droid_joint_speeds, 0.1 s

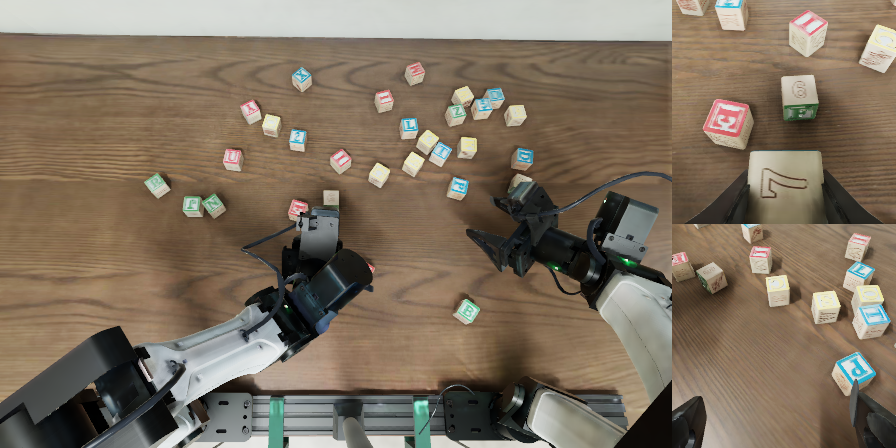R joints -22 77 32 -14 -55 -53, 297 -219 130, 57 65 -50, 74 -67 -2, 68. L joints -53 88 30 9 -37 -34, 283 47 83, 80 -6 -59, -8 -100 0, 30. Camera 62 34 787, 32 -2 -95, 0 -100 2

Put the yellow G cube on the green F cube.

[0.01, -0.01, -0.03, 0.04, 0.00, 0.04, 0.29, -0.04, 0.33, 0.04, 0.31, -0.14, 0.03, 0.86]
